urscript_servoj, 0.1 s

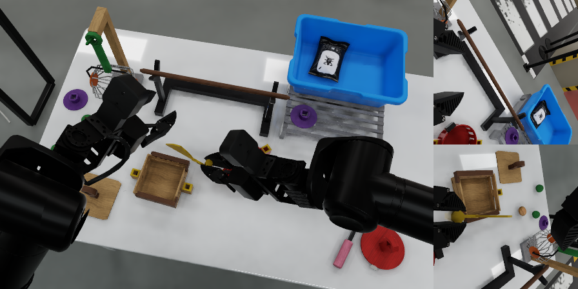R joints -64 -40 88 -117 -66 37 -7, 390 86 185, 26 70 -67, 95 -31 4, 16. L joints -4 30 -7 -152 2 89 -25, 458 192 290, 75 -28 -60, -50 -83 -25, 50. Camera 142 22 896, 39 7 -92, 18 -98 0
servoj([-1.1244, -0.6957, 1.5418, -2.0338, -1.1562, 0.6526, -0.1152]) # right
rq_move(214) # right
servoj([-0.0628, 0.5213, -0.1210, -2.6555, 0.0322, 1.5558, -0.4372]) # left
rq_move(125) # left

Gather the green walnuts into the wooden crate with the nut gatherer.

servoj([-1.1343, -0.6329, 1.5522, -1.9819, -1.1290, 0.6848, -0.0625]) # right
rq_move(255) # right
servoj([-0.0828, 0.5271, -0.0722, -2.6073, 0.0412, 1.5601, -0.4569]) # left
